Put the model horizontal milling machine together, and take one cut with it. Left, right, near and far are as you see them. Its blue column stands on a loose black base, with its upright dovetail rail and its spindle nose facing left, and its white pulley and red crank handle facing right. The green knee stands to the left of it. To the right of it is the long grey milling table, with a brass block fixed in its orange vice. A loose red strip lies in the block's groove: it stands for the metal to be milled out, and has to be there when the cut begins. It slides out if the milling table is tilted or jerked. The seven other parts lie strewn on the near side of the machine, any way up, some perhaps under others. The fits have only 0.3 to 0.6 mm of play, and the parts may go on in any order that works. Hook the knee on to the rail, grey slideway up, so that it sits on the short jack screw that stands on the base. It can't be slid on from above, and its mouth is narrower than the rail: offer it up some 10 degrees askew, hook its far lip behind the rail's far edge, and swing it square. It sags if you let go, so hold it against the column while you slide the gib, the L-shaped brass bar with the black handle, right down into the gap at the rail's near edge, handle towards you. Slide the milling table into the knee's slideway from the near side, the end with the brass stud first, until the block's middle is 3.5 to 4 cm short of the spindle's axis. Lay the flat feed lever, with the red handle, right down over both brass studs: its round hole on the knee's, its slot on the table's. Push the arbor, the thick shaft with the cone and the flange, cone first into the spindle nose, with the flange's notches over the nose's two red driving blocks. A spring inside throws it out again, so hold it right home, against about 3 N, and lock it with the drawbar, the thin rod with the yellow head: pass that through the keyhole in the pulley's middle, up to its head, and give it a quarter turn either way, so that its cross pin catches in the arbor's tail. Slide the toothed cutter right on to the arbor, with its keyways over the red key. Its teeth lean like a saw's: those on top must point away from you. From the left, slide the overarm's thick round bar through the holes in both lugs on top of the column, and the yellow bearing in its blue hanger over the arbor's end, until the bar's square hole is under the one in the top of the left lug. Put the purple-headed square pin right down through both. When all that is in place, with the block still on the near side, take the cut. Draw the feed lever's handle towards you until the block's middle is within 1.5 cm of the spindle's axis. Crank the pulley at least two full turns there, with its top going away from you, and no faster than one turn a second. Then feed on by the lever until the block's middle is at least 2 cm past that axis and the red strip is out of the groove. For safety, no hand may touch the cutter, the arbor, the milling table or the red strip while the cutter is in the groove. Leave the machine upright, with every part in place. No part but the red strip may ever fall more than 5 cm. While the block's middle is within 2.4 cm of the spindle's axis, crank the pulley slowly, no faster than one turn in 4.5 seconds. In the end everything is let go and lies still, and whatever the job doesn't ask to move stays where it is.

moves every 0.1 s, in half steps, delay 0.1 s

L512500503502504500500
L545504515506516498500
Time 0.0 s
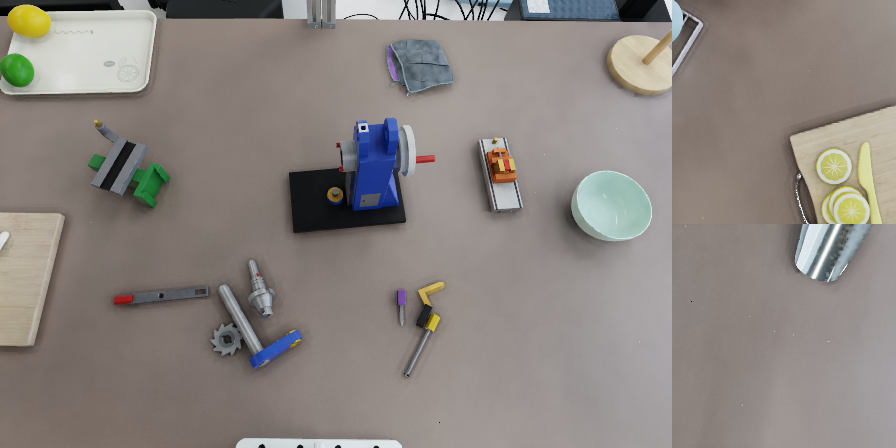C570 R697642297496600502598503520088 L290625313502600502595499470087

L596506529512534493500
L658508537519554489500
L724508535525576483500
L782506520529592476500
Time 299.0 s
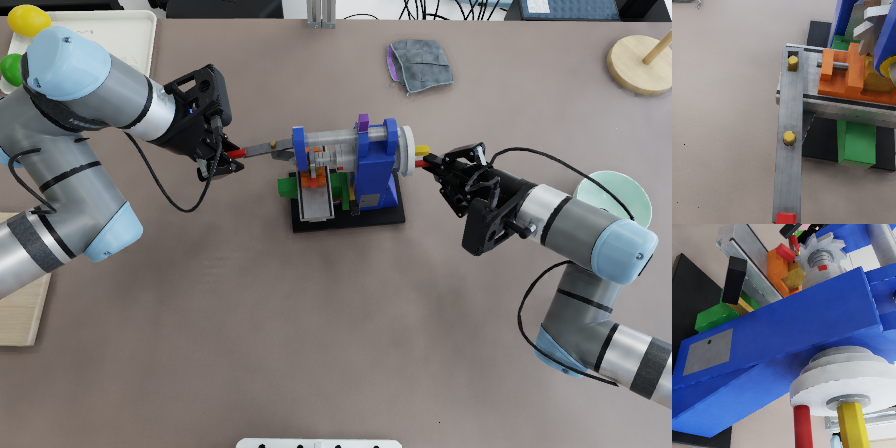C570 R540656336435541564495413550013 L461662338542590512527501404032

L509502483500476500500
L509502483500476500500
L509502485500478498500
L509502485500480498500
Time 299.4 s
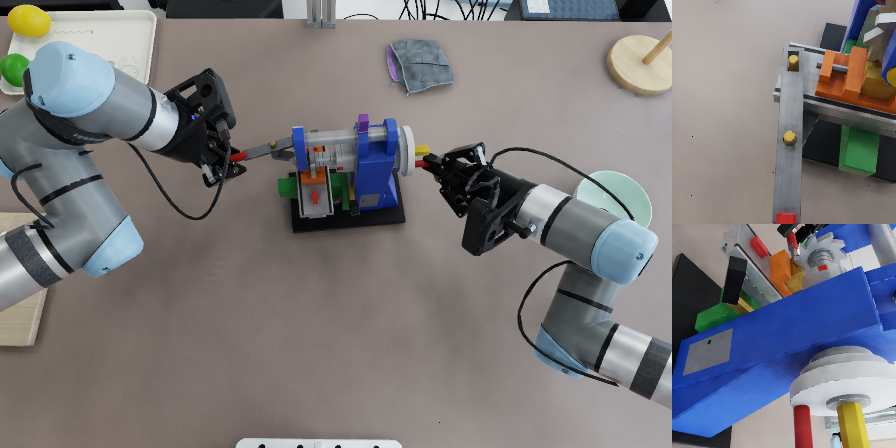C570 R540656336435541564495413550013 L462662336540590517537501407032

L507502488500482498500
L507502488498484500500
L507502488498484500500
L507502488498486500500
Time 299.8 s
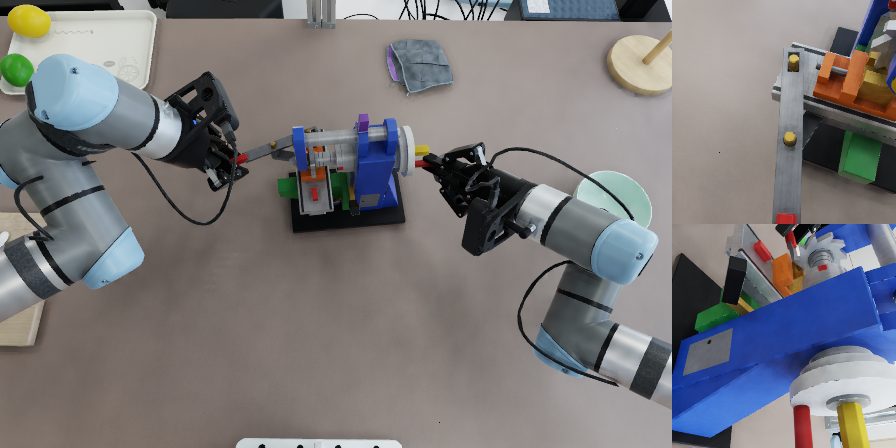C570 R540656336435541564495413550013 L463662335539590520544501410032

L507502490500486500500
L507502490500488500500
L507502490500488500500
L507502490500488500500
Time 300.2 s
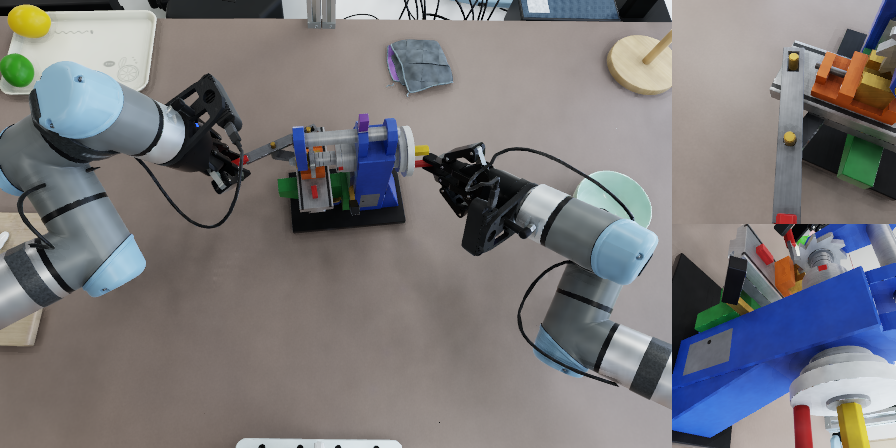C570 R540656336435541564495413550013 L463662334538590522549501413032

L507502490500488500500
L507502490500486500500
L507502490500486500500
L507500490498486500500
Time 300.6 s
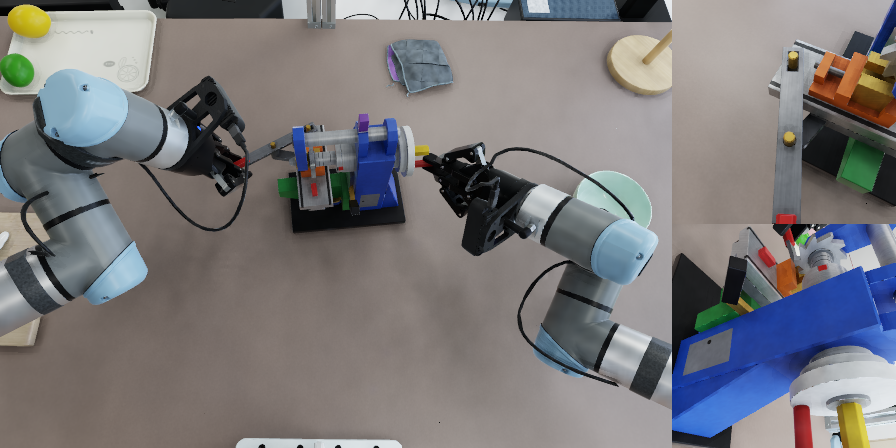C570 R540656336435541564495413550013 L464662334536590524554501416032

L506500492498490500500
L506500494498494500500
L504502494
L504502496
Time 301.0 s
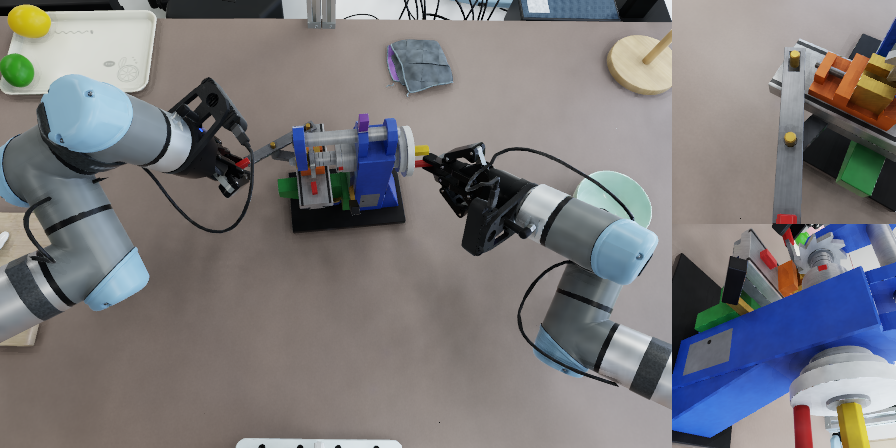C570 R540656336435541564495413550013 L464662333535590525558500418032

L504502496
L504500496
L504500496
hold
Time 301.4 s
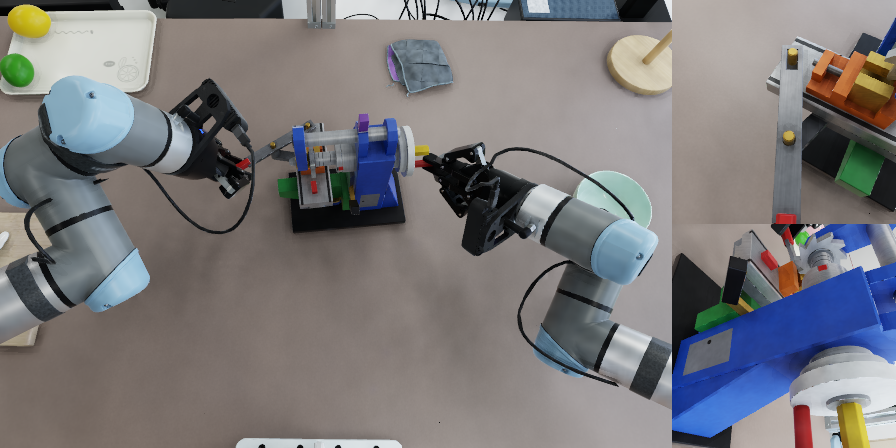C570 R540656336435541564495413550013 L464662333535590525558500419032

hold
hold
hold
hold
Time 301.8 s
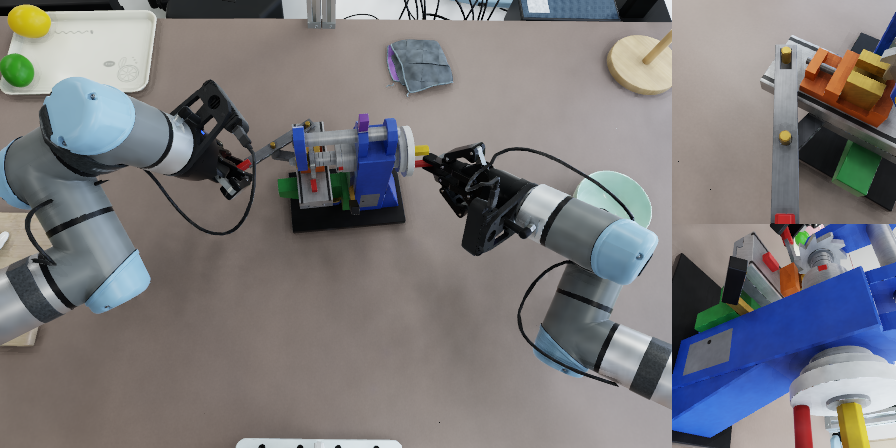C570 R540656336435541564495413550013 L465662332535590525558500419032

hold
R500500500500500500518
R500500500500500500518
R500500500500500500518
R500500500500500500518
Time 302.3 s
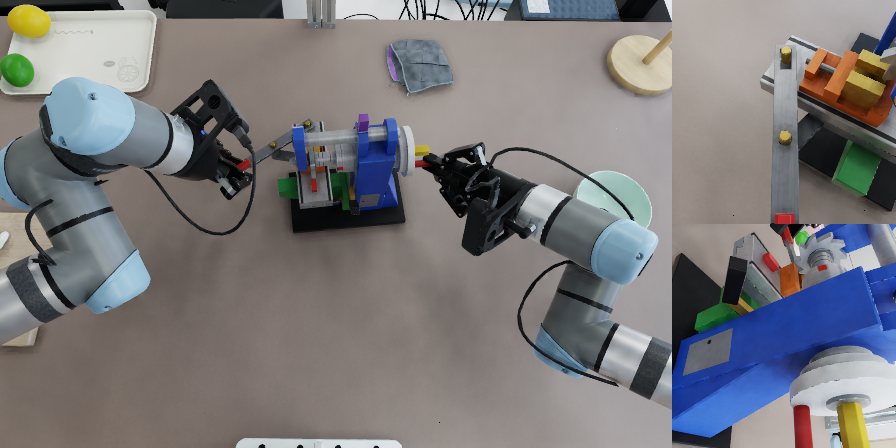C570 R540656336435541564495413550017 L465662332535590525558500418032

R502502500500500500510
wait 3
R504502500
hold
hold
R517492483
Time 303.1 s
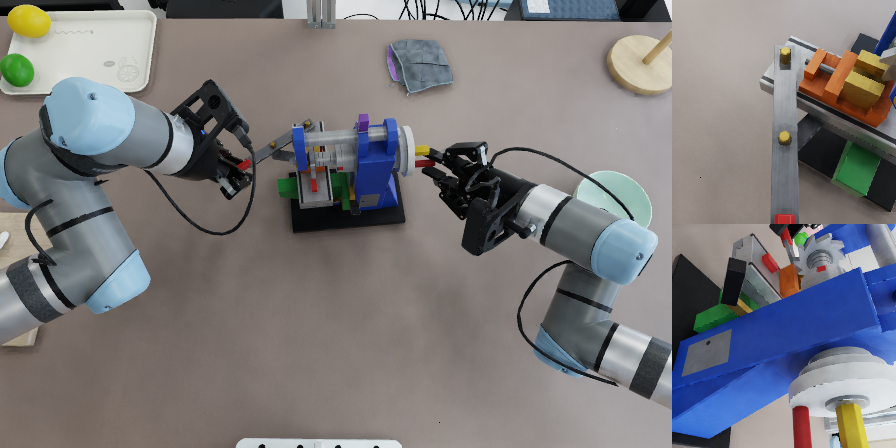C570 R540656336435540564495413550031 L465662332535590525558500418032

R547472451
R563458436
R553464443
R538472458
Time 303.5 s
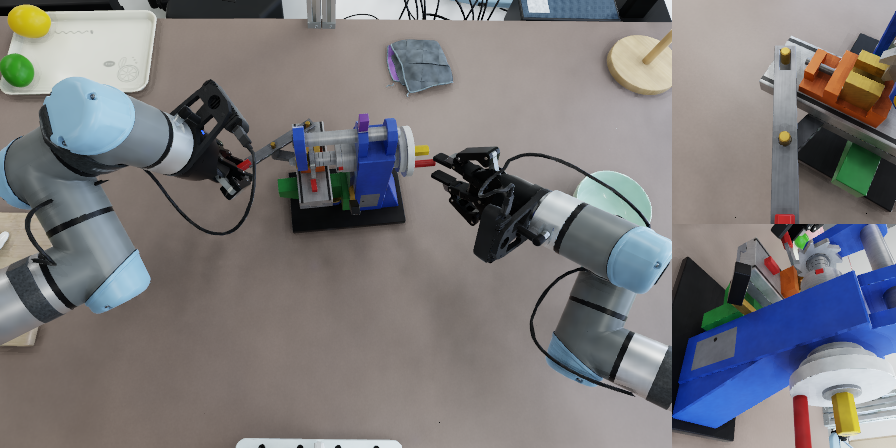C570 R544654332435540564495413550031 L465662332535590525558500418032

R521482477
R509490487
R502494494
R500498496
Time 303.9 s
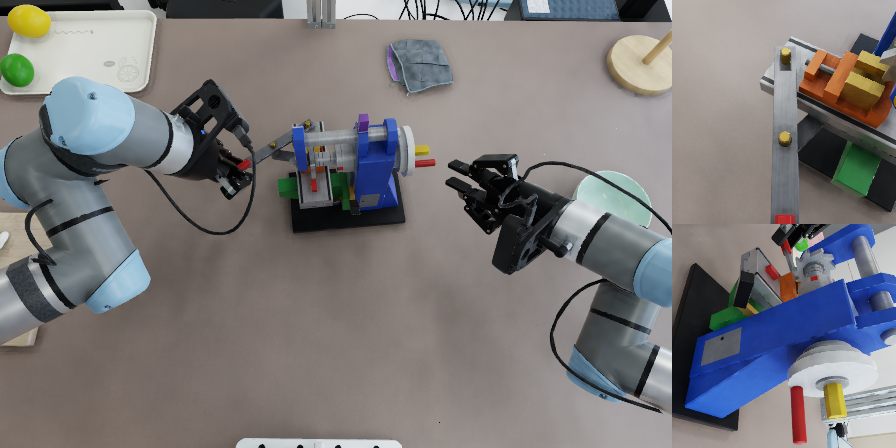C570 R548651328435540564495413550031 L465662332535590525558500418032

hold
hold
hold
L498474504
L494426508
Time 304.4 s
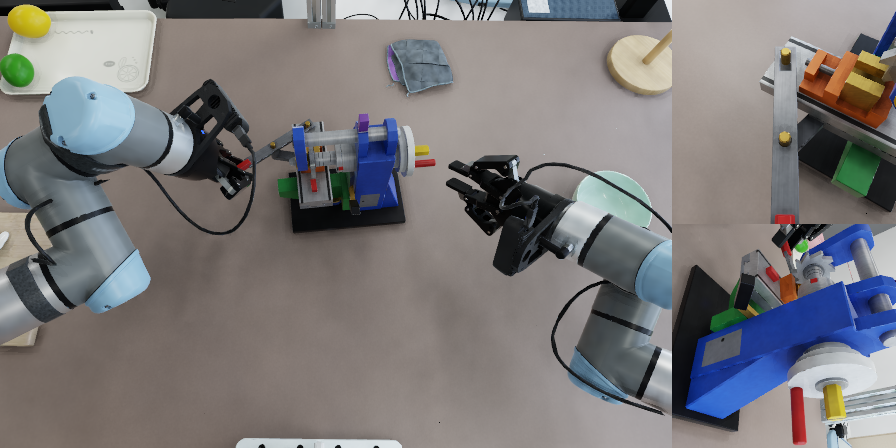C570 R548651328435540564495413550031 L465662332535590525558500418032

L492402508
L494412506
L496436502
L498464500
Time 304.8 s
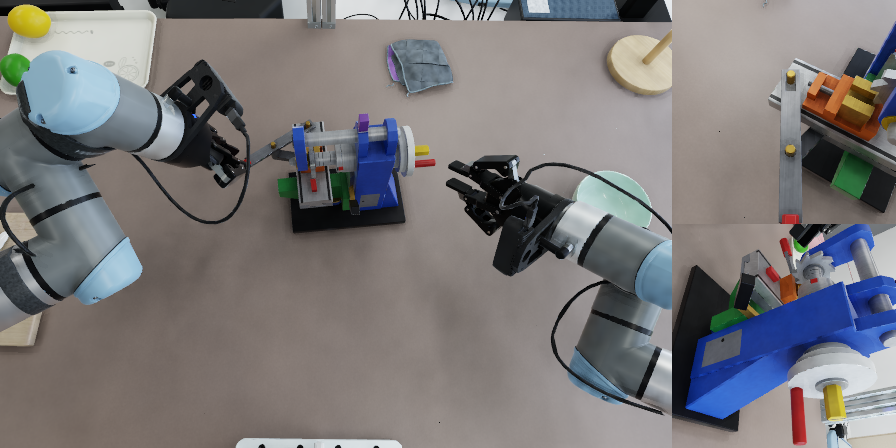C570 R548651328435540564495413550031 L464653333535590525558500419032

L498482500
L500492500
L500496500
hold
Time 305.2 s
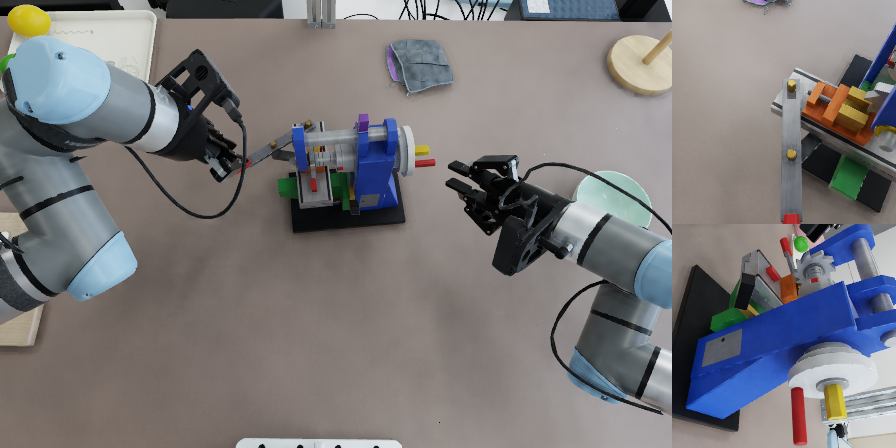C570 R548651328435540564495413550031 L464650333535590525558500419032

hold
hold
hold
hold
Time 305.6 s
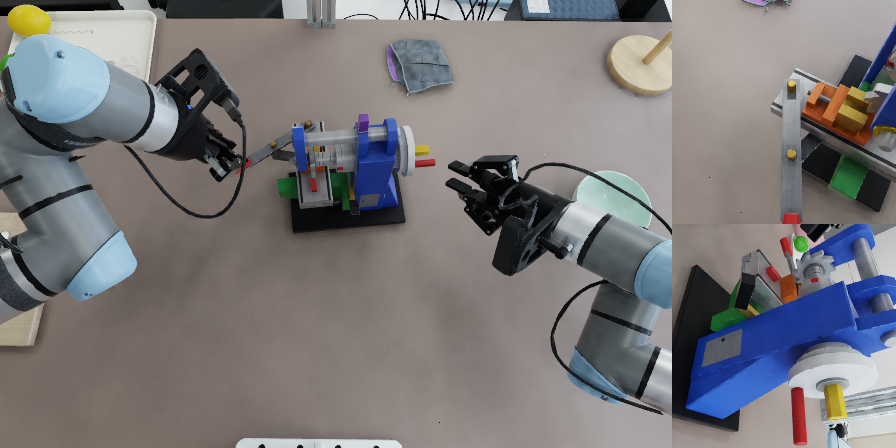C570 R548651328435540564495413550031 L464649333535590525558500418032

hold
hold
hold
hold
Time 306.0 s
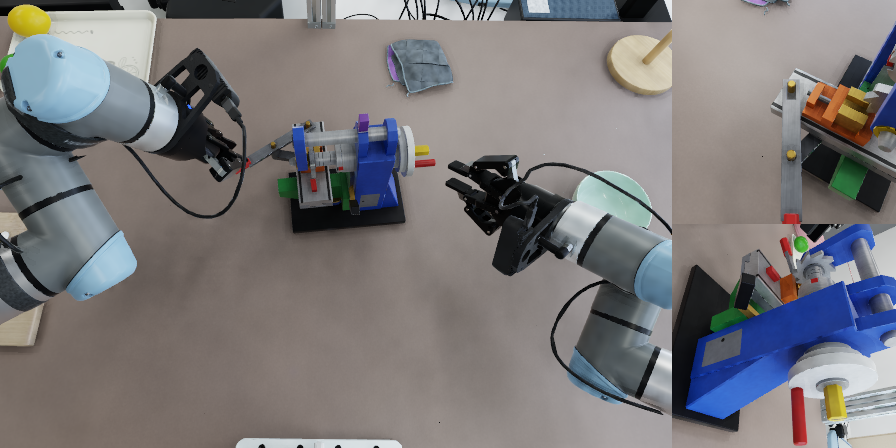C570 R548651328435540564495413550031 L464649333535590525558500418032

hold
hold
hold
hold
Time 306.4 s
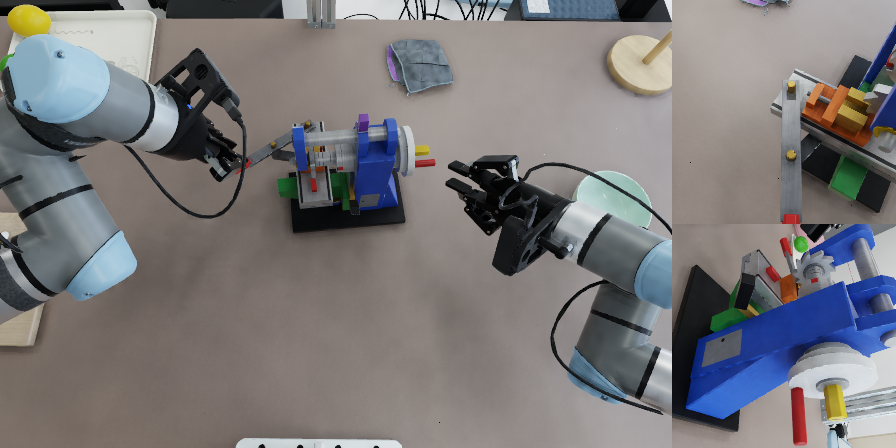C570 R548651328435540564495413550031 L464649333535590525558500418032

done
